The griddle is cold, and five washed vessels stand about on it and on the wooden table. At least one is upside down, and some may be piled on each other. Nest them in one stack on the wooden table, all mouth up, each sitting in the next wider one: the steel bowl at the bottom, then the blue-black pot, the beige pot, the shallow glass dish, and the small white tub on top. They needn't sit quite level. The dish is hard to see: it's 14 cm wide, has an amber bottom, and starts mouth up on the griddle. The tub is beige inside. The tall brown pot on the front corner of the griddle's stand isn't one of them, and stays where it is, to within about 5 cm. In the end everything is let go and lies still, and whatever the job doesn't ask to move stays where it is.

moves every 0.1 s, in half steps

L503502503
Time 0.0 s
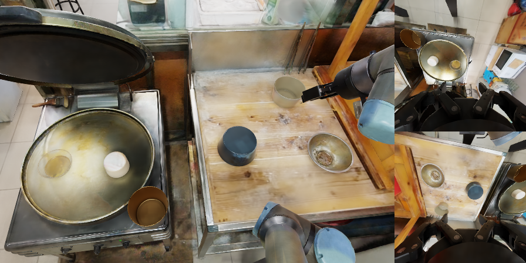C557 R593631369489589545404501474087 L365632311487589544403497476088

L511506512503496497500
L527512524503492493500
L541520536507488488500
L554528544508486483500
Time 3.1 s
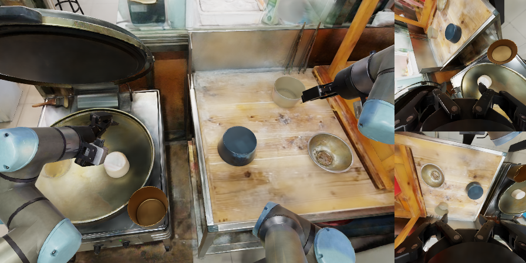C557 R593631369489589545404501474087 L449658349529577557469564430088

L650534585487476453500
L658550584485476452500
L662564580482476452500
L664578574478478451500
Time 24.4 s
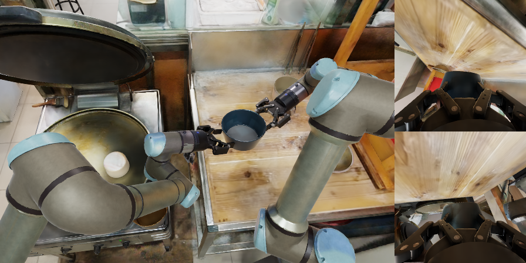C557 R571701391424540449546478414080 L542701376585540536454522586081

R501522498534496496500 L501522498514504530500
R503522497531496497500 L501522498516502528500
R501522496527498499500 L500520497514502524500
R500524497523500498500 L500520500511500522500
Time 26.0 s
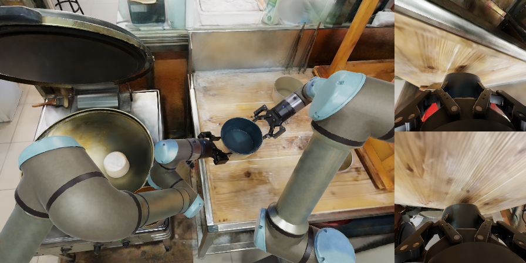C557 R571716391426554460547500412080 L542717376574554540452500588080

R498514499 L503514500
R498514499 L502512501
R498512499 L502510501
R500512497 L502510501
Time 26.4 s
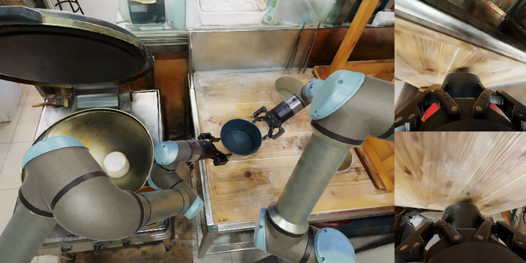C557 R571719391426554460547500412080 L542719376574554540452500588080

R500510497 L503508500
R500510497 L503508500
R498508499 L502504501
R498508499 L502506501
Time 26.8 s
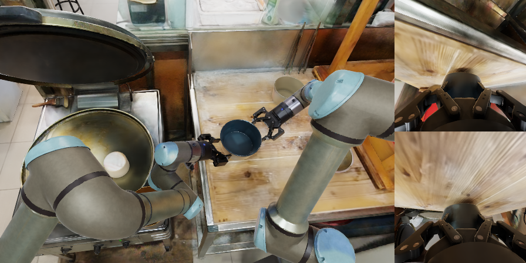C557 R571720391426554460547500412080 L542720376574554540452500588080

R498508499 L502504501
R498508499 L502506501
R498506499 L503504500
R498506499 L503506500
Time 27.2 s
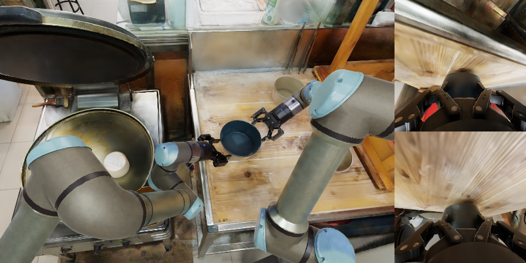C557 R571721391426554460547500412080 L542721376574554540452500588080

R500506497 L500504500
R500508497 L500506500
R500508497 L503506500
R498508499 L503508500
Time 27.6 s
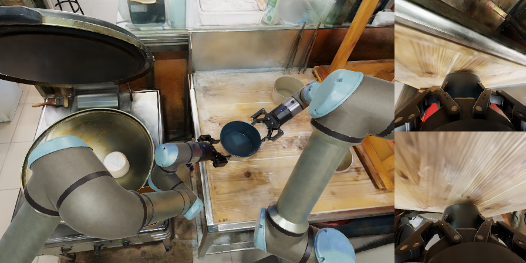C557 R571722391426554460547500412080 L542722376574554540452500588080

R498508499 L502506501
R498508499 L502504501
R498506499 L502504501
L503502500
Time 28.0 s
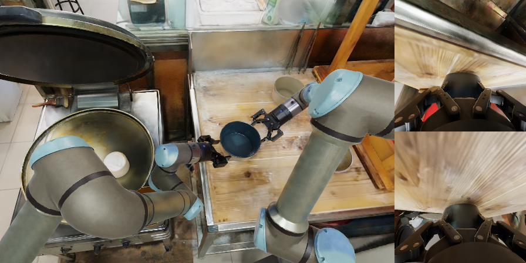C557 R571723391426554460547500412080 L542723376574554540452500588080

hold
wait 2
R504498501 L495496496
R510496503 L491494495
R515494507 L488492493
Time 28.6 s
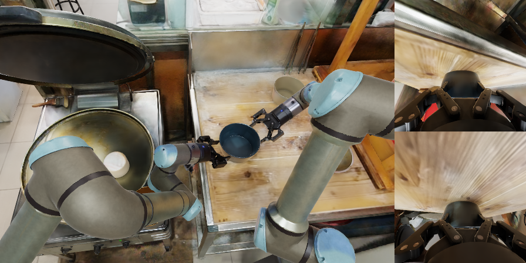C557 R572722391426554460547500412079 L541723375574554540452500588080

R514496509 L489492494
R514488509 L488484493
R515482507 L487476494
R517474508 L485472493
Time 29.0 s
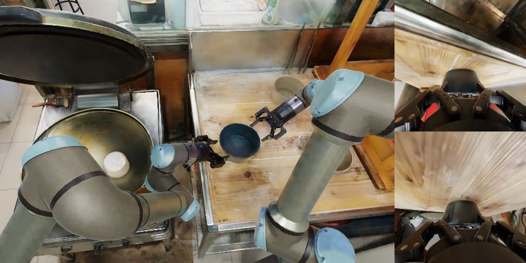C557 R574720393426554460547500412079 L539720374574554540452500588080

R515472510 L485474493
R512482507 L489482494
R506492505 L496490499
hold
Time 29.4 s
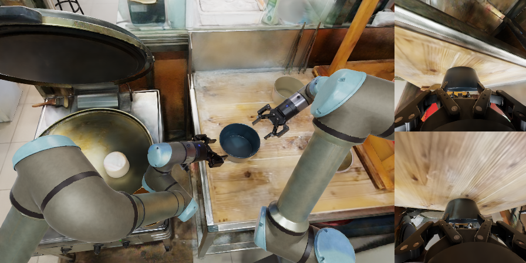C557 R576717393426554460547500412079 L537717373574554540452500588080

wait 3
R501494498505496497500
R500482490519488492500
R498464480539474487500
R500446472555462483500
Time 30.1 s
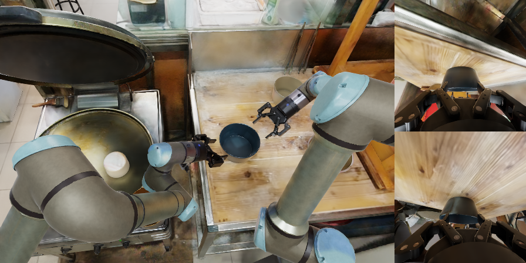C557 R576713392433564462556510418079 L537717373574554540452500588080

R501434467564452478500
R505426465571446473500
R506422464572444468500
R509420466570444467500
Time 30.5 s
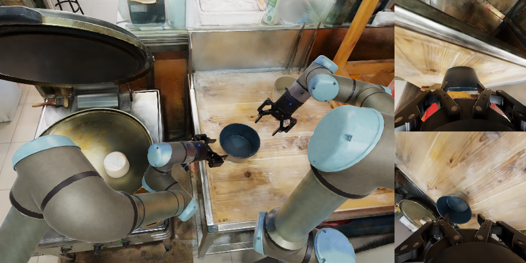C557 R577699385458588478583528451079 L537717373574554540452500588080

R510424469563448466500
R509432474555456470500
R508446478541466474500
R506466487527480483500
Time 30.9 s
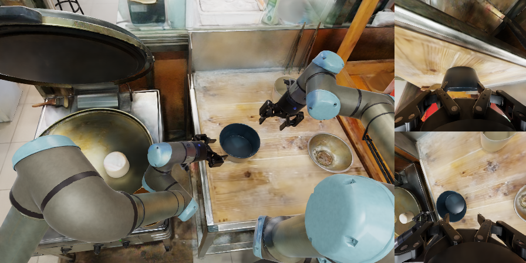C557 R578687381478598500596522484079 L537717373574554540452500588080

R502486494511490493500
hold
hold
hold
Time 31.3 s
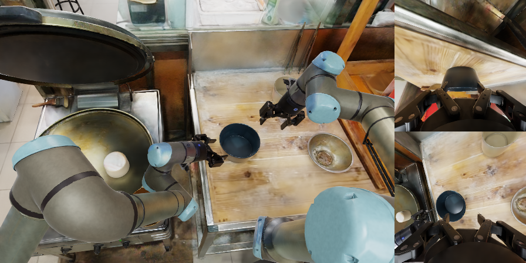C557 R579686380480598502597521487079 L537717373574554540452500588080

hold
R500500500500500500460
R500500500500500500460
R500500500500500500460
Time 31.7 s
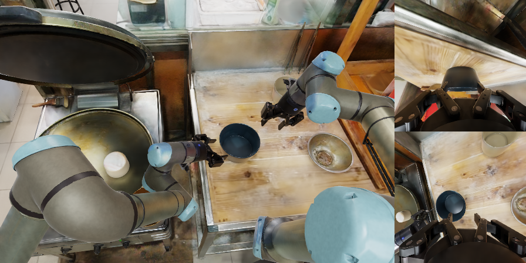C557 R579686380479598502597521487056 L537717373574554540452500588080

R500500500500500500472
R500500500500500500487
hold
hold
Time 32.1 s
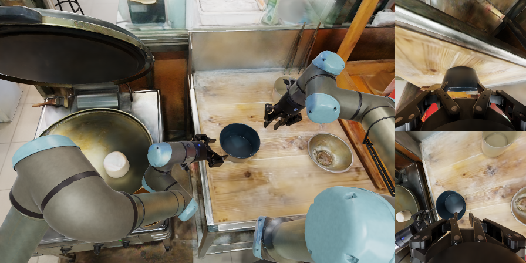C557 R579686380479598502597521487036 L537717373574554540452500588080

hold
R500524503
R496576505
R493624499
R489614494
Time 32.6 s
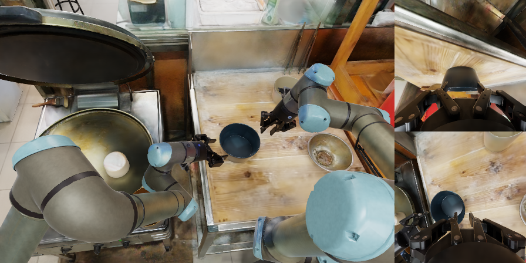C557 R578700381480598503597521487036 L537717373574554540452500588080

R495560493
R497516497
hold
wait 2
R497520500
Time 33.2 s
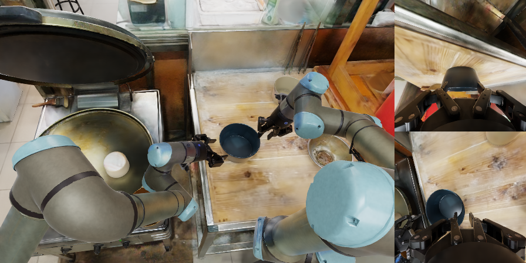C557 R578705381480598503597521487036 L537717373574554540452500588080

R496564502
R493602499
R494594495
R494548495
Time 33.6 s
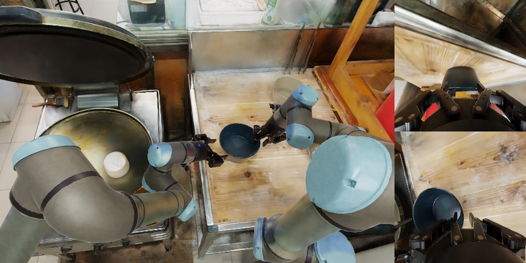C557 R577720381480598503597521487036 L537717373574554540452500588080

R498512496
hold
hold
hold
R500500500500500500464
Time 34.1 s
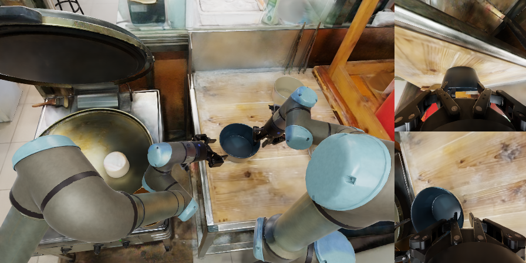C557 R576720380480598502597521487035 L537717373574554540452500588080

R500500500500500500464
R500500500500500500464
R500500500500500500479
R500500500500500500494
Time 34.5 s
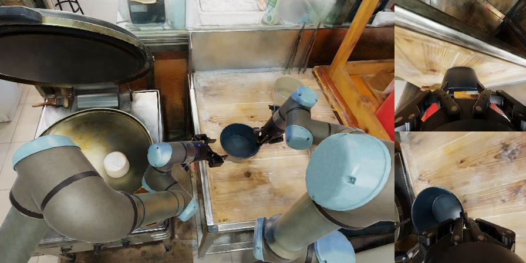C557 R576720380479598502597521487006 L537717373574554540452500588080

R500500500500500500494
R500488500500500500494
R500478500
R500468503
R500468503
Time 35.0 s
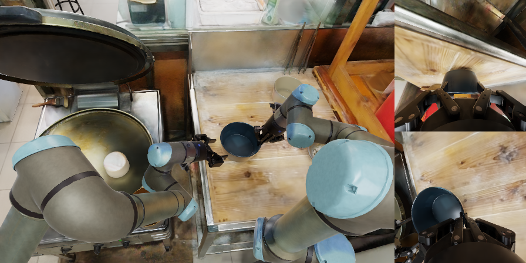C557 R576717380479598502597521487006 L537717373574554540452500588080

R500478503
R500490500
hold
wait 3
R513494503501508498494
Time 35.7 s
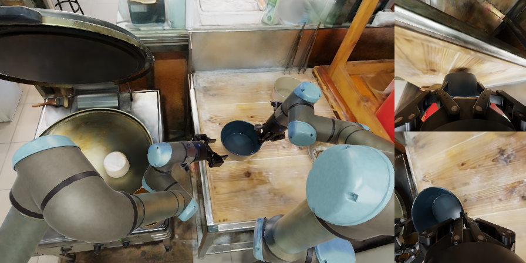C557 R577715380479598503597521487006 L537717373574554540452500588080

R550480505500528497494
R604460505500556497494
R653440495498580499494
R684428479498600499494
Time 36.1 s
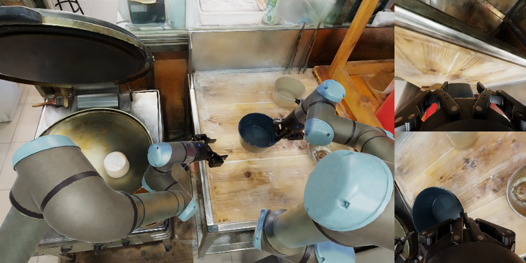C557 R597707380483598509586519452006 L537717373574554540452500588080

R697422457498612499494
R698422434500618500494
R685424415501618498494
R659432405503610500494
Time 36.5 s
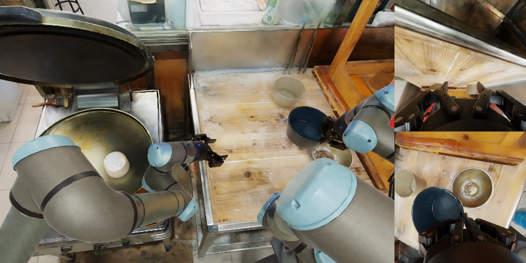C557 R632693368494598518530519407006 L537717373574554540452500588080

R626444409503596500494
R591460422502574501494
R553476450502548501494
R522490476500520500494
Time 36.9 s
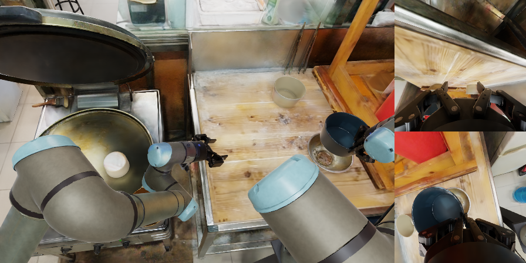C557 R648686355503598520488520403006 L537717373574554540452500588080

R504496495
hold
hold
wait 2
R504516501
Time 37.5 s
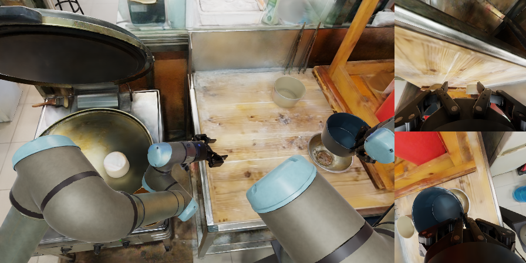C557 R648686355503598520487520403006 L537717373574554540452500588080

R510556503
R513606503
R507632498
R498624493
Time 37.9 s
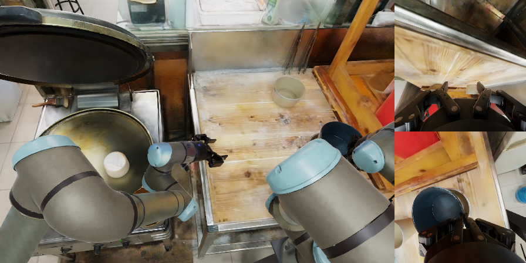C557 R649704355503598520487520403006 L537717373574554540452500588080

R493586492
R495540496
R498510499
R498500499
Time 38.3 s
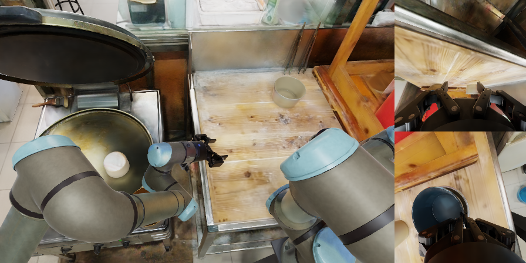C557 R649711354503598520487520403006 L537717373574554540452500588080

hold
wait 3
R500500500500500500530
R500500500500500500530
R500490497500500500530
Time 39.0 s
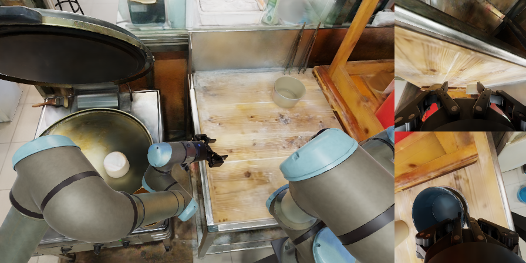C557 R649711354503598520487520403022 L537717373574554540452500588080

R499478494500500500519
R501468496500500500507
R501468496
R501468496
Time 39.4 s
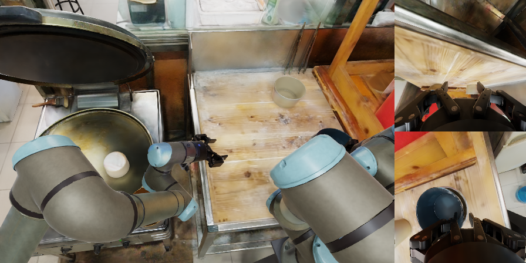C557 R648706353503598520487520403035 L537717373574554540452500588080

R501468496
R501480498
R501492498
hold
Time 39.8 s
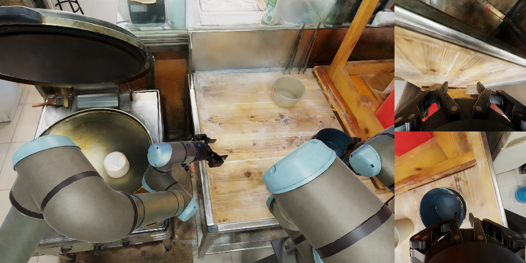C557 R649703352503598520487520403035 L537717373574554540452500588080

hold
R503496513
R510484542500492500500
R522470587500482500500
R524464635499472502500
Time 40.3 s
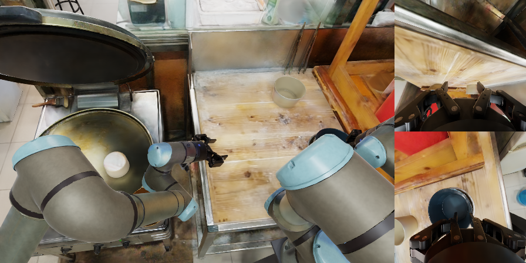C557 R651700363501598520494520402035 L537717373574554540452500588080

R514470679497466500500
R494484711497462500500
R468504734498460499500
R440526739497462500500
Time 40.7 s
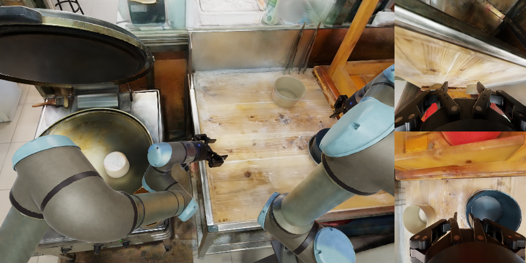C557 R649697402496598519518519403035 L537717373574554540452500588080

R416544728498464499500
R404552695497468500500
R409550650498474499500
R437536593498484499500
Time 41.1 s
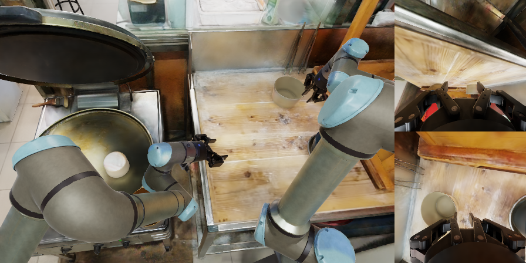C557 R633706435493598516536518408035 L537717373574554540452500588080

R470518540500494500500
R495504509
hold
hold
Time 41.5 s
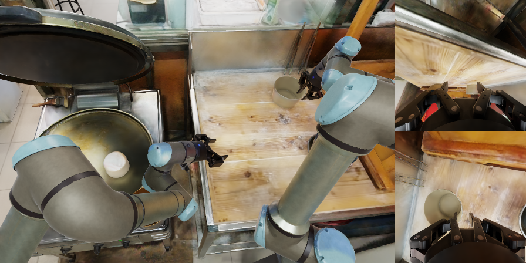C557 R630707438493598516537518409035 L537717373574554540452500588080

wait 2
R502522507
R506564515
R506580518
R502554510
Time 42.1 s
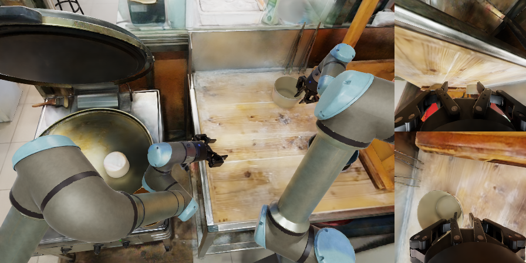C557 R631717441493598517537518409035 L537717373574554540452500588080

R499516502
hold
hold
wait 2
R500500500500500500464
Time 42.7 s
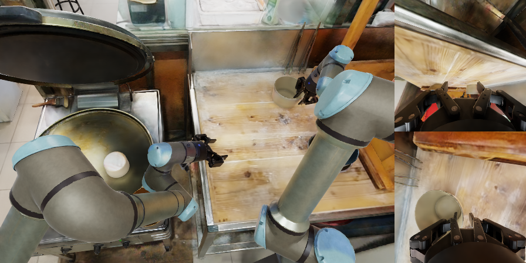C557 R631718441493598516537518409035 L537717373574554540452500588080

R500500500500500500464
R500500500500500500465
R500500500500500500480
R500500500500500500495
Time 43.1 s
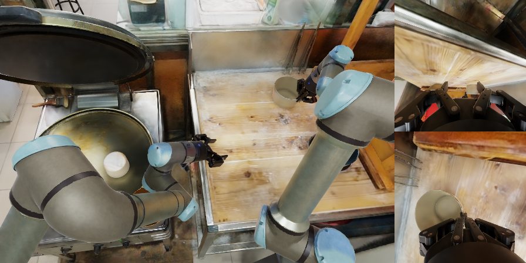C557 R631718441493598516537518409004 L537717373574554540452500588080

hold
R500488500
R500478500
R502468501
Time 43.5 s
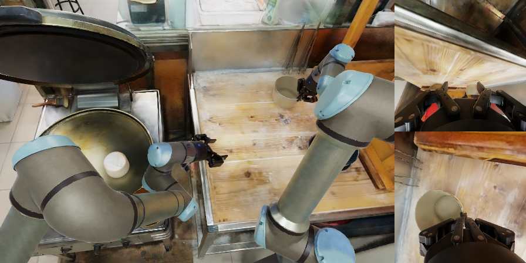C557 R631716440493598516537518409004 L537717373574554540452500588080

R502466501
R502476501
R500488503
R500496503
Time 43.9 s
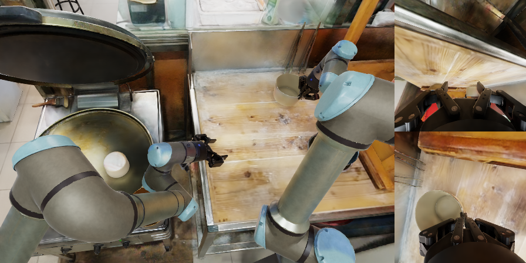C557 R631713440493598516537518409004 L537717373574554540452500588080

R500496503
R502498501
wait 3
R508492493
R527472470500506500496
R549444434500512500496
R569420396500520500496
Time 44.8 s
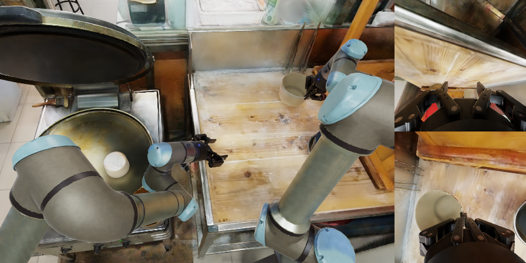C557 R637706433494598517533518407004 L537717373574554540452500588080

R576404366500524500496
R576400340500528500496
R564404320500530500496
R550414309500530500496
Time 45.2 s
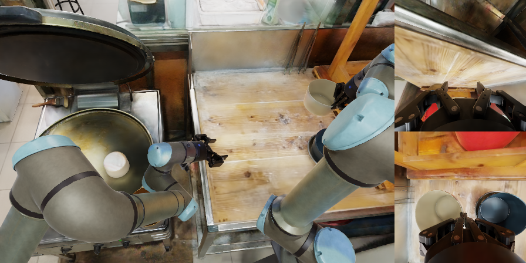C557 R650688403497598518516518403004 L537717373574554540452500588080

R528428307500532500496
R511446315500530500496
R494466333500530500496
R485482357500526500496
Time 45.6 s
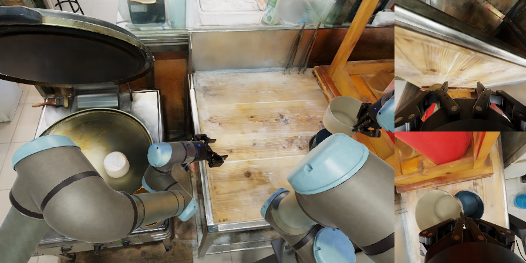C557 R652678370501598518497518402004 L537717373574554540452500588080

R480494386500522500496
R480500414500516500496
R485504449499510502496
R492504478
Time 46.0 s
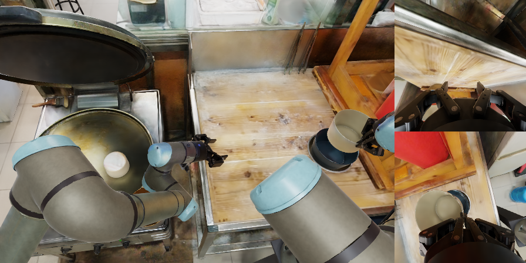C557 R649677356502598518487518402004 L537717373574554540452500588080

R498504496
hold
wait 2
R502520501
R509564505
